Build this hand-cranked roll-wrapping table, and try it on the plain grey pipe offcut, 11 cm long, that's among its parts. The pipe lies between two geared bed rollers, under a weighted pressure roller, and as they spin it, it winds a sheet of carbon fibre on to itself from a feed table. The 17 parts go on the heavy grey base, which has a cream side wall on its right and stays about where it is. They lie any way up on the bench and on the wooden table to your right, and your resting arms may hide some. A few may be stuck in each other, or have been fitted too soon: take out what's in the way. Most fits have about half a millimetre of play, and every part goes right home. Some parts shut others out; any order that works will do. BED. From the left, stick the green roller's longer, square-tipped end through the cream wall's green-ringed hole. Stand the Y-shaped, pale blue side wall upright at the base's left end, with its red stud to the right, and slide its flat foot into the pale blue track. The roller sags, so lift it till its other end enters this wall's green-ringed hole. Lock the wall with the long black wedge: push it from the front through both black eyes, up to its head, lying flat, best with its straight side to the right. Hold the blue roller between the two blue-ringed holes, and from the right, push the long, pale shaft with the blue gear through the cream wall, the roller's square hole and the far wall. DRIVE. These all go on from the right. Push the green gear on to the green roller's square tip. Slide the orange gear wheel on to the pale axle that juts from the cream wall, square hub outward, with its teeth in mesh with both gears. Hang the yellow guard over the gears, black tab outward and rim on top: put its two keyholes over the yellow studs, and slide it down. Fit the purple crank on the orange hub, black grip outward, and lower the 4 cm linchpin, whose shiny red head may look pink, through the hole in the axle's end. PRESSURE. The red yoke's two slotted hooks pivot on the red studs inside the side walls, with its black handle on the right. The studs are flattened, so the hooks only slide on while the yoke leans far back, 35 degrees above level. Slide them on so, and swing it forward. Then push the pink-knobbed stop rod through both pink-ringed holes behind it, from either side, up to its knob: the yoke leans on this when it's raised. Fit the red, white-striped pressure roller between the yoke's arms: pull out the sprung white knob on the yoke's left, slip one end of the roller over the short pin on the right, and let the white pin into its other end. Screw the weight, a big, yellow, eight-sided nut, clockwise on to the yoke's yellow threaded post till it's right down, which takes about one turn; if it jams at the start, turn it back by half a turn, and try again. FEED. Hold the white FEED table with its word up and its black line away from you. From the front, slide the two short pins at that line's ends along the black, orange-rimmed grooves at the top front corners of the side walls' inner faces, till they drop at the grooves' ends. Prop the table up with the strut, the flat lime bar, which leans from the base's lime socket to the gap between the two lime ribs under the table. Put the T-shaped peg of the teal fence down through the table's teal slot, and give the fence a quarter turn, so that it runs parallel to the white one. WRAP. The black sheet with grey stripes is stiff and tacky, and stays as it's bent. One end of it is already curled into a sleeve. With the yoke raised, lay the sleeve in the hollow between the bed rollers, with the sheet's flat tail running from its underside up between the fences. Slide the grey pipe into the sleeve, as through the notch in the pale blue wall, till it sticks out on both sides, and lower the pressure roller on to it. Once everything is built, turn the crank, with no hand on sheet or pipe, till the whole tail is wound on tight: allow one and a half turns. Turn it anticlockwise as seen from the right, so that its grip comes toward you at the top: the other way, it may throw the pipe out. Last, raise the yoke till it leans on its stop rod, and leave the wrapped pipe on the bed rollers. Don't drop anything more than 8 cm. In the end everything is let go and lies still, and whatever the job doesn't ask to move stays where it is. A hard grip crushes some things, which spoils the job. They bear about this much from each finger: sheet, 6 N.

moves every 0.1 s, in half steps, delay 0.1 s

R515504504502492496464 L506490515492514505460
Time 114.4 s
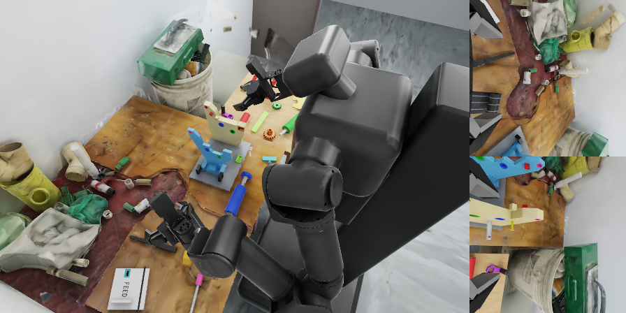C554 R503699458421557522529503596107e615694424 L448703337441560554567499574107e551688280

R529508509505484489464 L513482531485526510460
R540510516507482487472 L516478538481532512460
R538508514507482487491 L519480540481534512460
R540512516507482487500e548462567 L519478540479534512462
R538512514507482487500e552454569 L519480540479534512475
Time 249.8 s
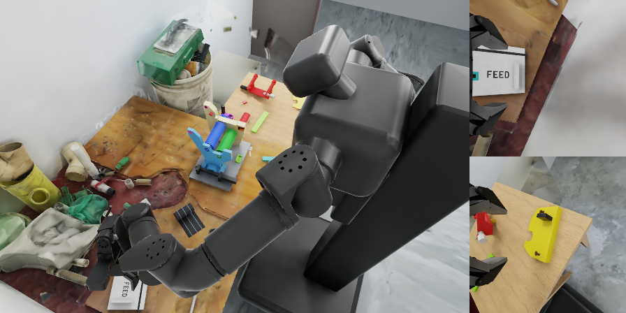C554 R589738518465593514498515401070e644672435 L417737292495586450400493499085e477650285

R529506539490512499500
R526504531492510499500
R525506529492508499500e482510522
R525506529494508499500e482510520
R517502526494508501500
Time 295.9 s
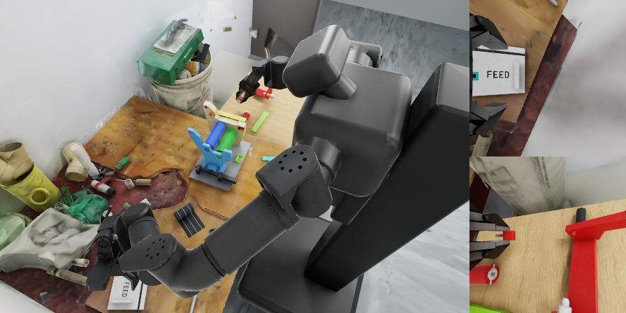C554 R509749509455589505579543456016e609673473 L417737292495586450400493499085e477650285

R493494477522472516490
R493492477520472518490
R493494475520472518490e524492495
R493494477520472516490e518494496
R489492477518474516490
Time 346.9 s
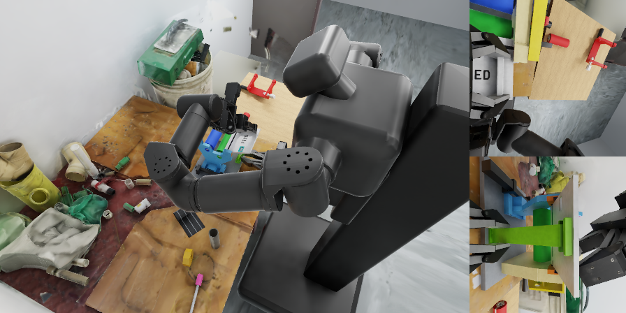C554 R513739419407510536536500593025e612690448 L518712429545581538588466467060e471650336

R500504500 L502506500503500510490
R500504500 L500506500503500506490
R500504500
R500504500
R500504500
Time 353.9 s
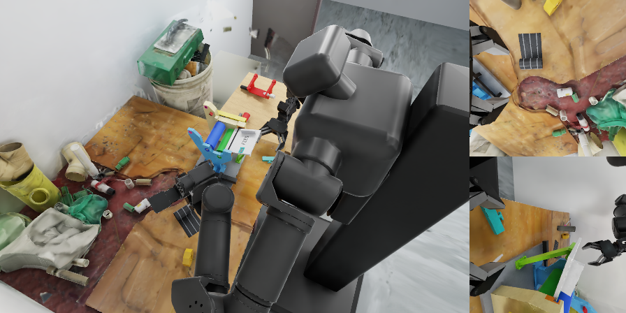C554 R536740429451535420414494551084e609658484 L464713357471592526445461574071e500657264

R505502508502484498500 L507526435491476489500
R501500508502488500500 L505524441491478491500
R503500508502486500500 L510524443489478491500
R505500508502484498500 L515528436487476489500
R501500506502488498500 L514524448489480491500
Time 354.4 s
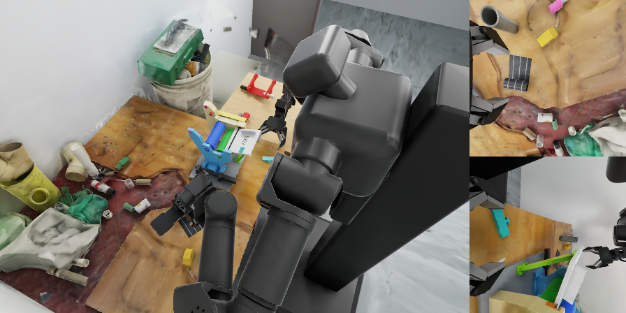C554 R538740430464537415407496537084e607659484 L465719342474596512427473563071e502653260

R503500508502486498500 L518526448489480491500
R505502508502484498500 L519530439487476489500
R501502508502488500500 L518526448489480489500
R503500506502486500500 L518526448489478491500
R505500508502484498500 L521530439487474491500
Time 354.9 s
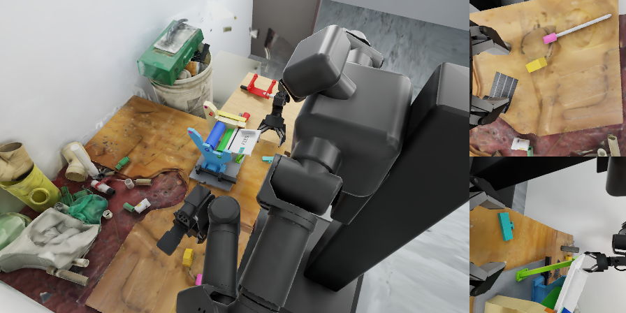C554 R540741432476539411403497525084e604660485 L469724328481598498415485550071e503652259

R501500506502488498500 L521528449489480491500
R503500506502488498500 L521526451489480491500
R505502508502486498500 L520526447487478489500
R501502508502486500500 L521526451489480491500e494496501
R498500504500492500500 L511516473493490495500e492492501
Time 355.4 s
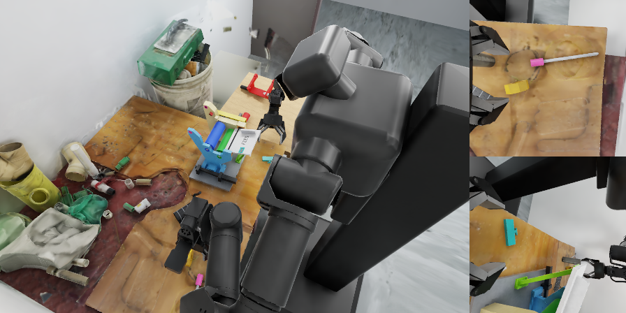C554 R541741433489541410401499512084e601660485 L474731316491599485406496533071e504652258

R500500502500494500500 L506510477494492497500
R502502502502494500500 L507512475494490497500
R500502502502494500500 L511514475494490497500
R502500504e502508496 L512514479495492494500
R502502502500496500500e504508496 L510512483498492496500
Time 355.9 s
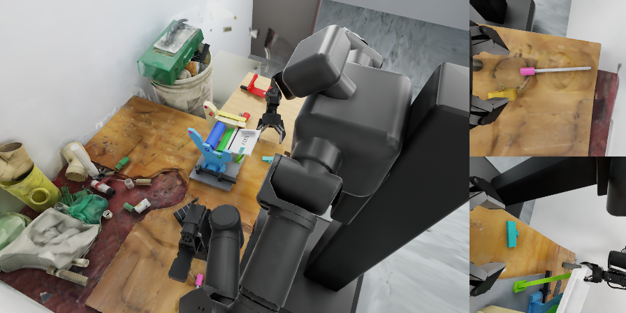C554 R541741434493542409400500507084e599661484 L476733310495598480403501526071e503652259

R502502500 L504506485498494498500
R500502500500496500500 L505506487496496498500
L503506488496496498500
R498500502500498500500 L505508489498494498500e492494503
R500500502500496500500 L505506489498494498500e492494501
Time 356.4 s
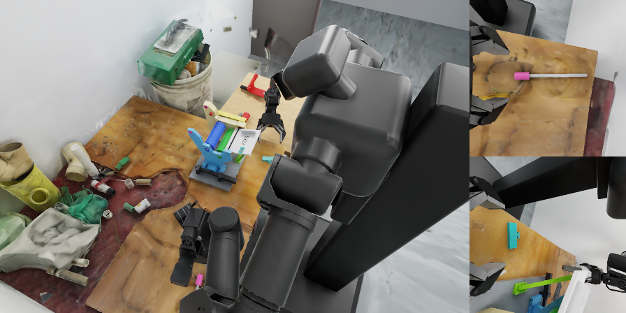C554 R542741434496542409400500504084e599662484 L477735307498598478402503521071e504652258

L499500492
hold
hold
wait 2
R500512478500500500494 L499526492500500500468
R500520462500500500494 L497546488500500498468
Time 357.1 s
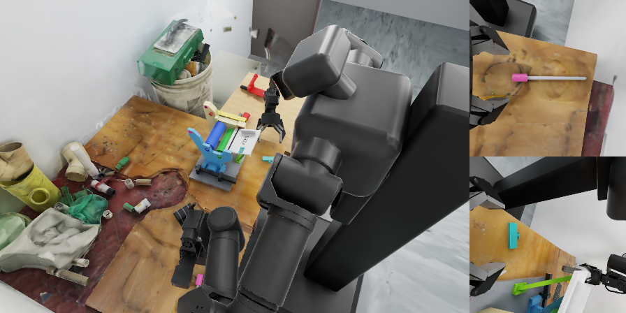C554 R541742434497542409400500504083e599663483 L476737306498597477402502520061e503652259

R502518460 L499542490500498498478
R500514468 L499534494500498500494
R501514472 L502532496
R501512476 L502528496
R502510480 L502522496
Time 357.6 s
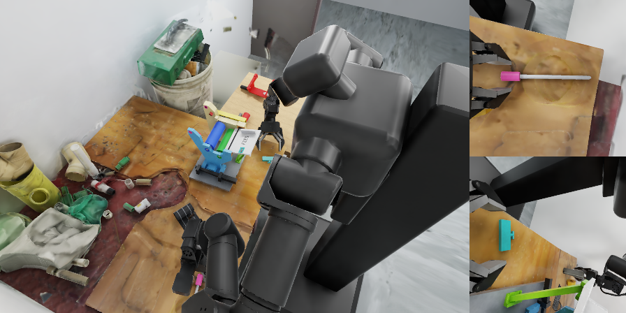C554 R541746426497542409400500503079e598666482 L476746303499597477402503520039e505655259

R500508484 L502518498
R501504488 L502512500
R501504490 L502510502
R501504488 L502512502
R501506488 L502514500
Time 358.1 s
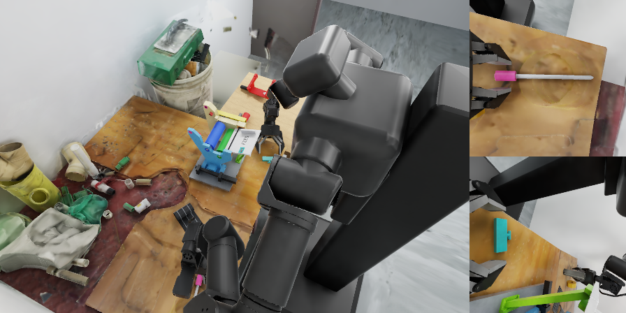C554 R541747423497542409400500503079e597667481 L476749303498597477402503520039e506657259

R501506488 L502514500
R503506490 L502510500e512514501
R504504496 L502506502e512512501
R502500498 L504504502
hold
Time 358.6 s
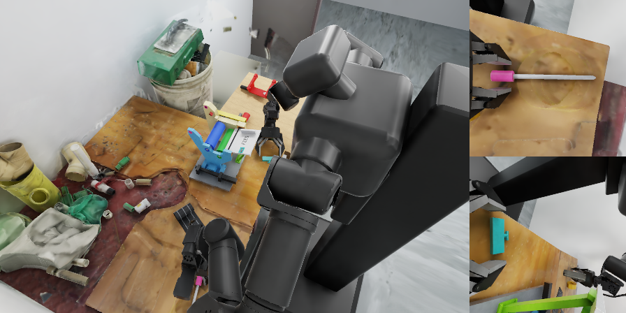C554 R541748421497542409400500503079e597668481 L476751302499597477402503520039e508658259

hold
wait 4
R500500500500500500460 L500500500500500500461
R500500500500500500460 L500500500500500500461
R500500500500500500460 L500500500500500500475
R500500500500500500460 L500500500500500500484
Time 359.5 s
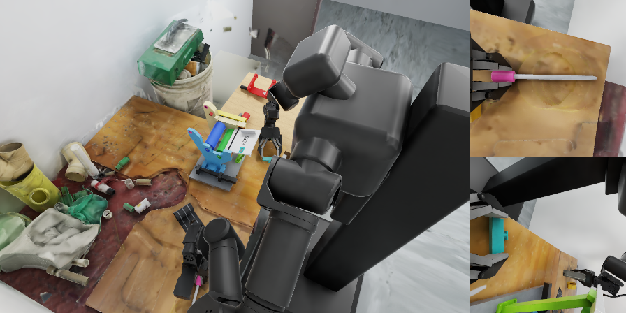C554 R541748421497542409400500503059e597667481 L476751303499597477402503520018e508658259

R500500500500500500460 L500500500500500500484
R500500500500500500460 L500500500500500500484
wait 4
R500462504502498500490
R503422508504498502490
R505400530511488511490
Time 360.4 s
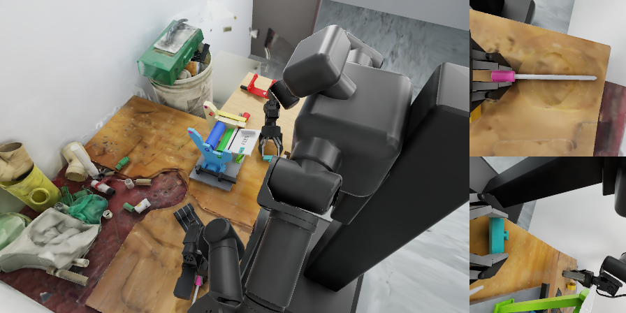C554 R542741422498543410400501503059e600661483 L476751303499597477402503520018e508659259

R513400547520480514490
R508406555524478517490
R504410554526476519490
R491418541526474519490
R479424532526476519490
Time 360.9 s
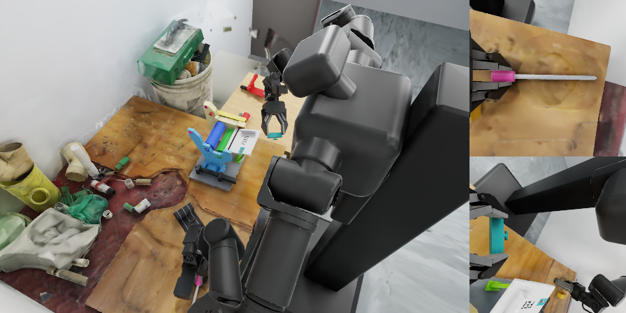C554 R544718434508561421402489481059e607642491 L476751303499597477402503520018e508659259

R466430520526476519490
R460436517526474519490
R453440507525474521490
R448444502527476521490
R449450494526474519490
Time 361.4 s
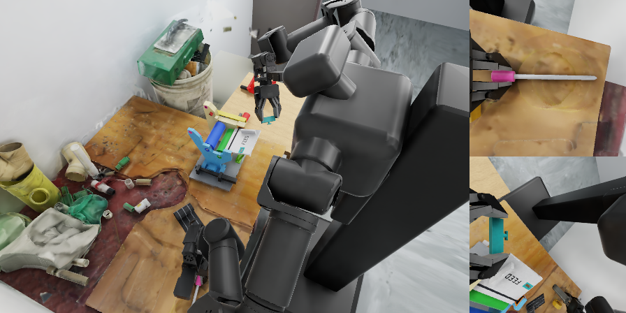C554 R535703437512579440412482457059e604637492 L476751303499597477402503520018e508659259

R450454487524474519490
R451464479524474519490
R455472475526474519490e449536498
R460482464524474519490e445540494
R465490456522476520490
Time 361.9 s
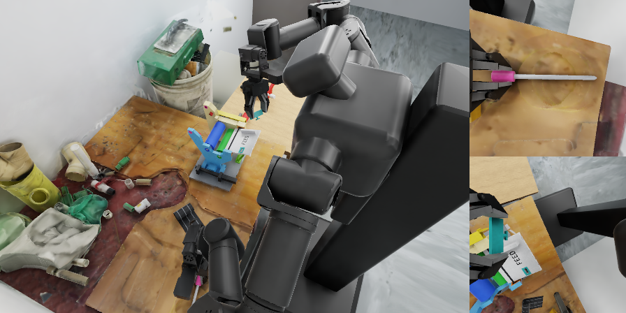C554 R524696433510593464427482434059e592643492 L476751303499597477402503520018e508659259

R468498449524474517490
R470502445524474517490
R471506441524474517490
R473508441524474517490
R475512436524472517490e411510476
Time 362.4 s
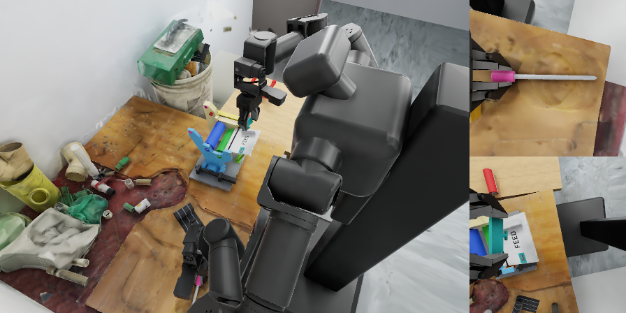C554 R516697420500599488446490416059e575652488 L476751303499597477402503520018e508659259

R477514442524476515490e413496476
R486508465515484508490
R493516477509488505490
R492524485509492505490e471488493
R496526482508492503490e469482495
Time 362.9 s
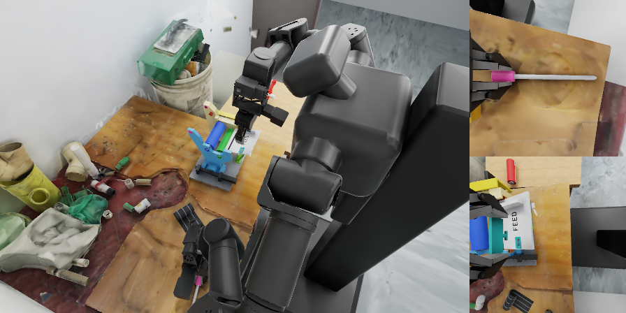C554 R513702410492600499459496409059e562653484 L476751303499597477402503520018e508659259

R493520491509494505490
R495516491504496504490
R497514490502496502490
R497512492502496502490e478478498
R497512492504498502490e476470501
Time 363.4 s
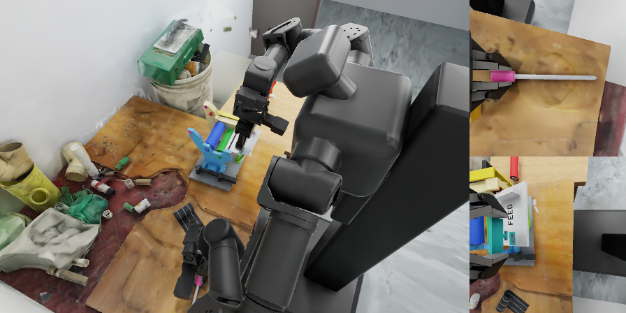C554 R512707408490599503462499407059e557652482 L476751303499597477402503520018e508659259

R496508496506498503490
R497510492504496504490
R497506494
Re490482501
Re492482503
